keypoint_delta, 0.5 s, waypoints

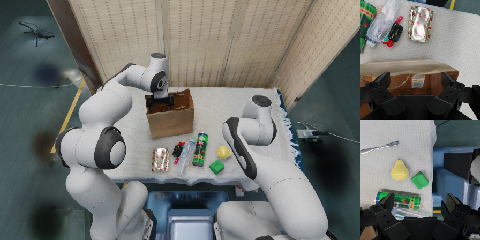R 288 899 447, -3 100 -4, -6 -4 -100, 85. L -96 913 660, -3 98 -17, -99 -5 -12, 85. Camera 1205, 1 84 55, 100 -1 0

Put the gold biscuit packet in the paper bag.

L494519438510506517502499510
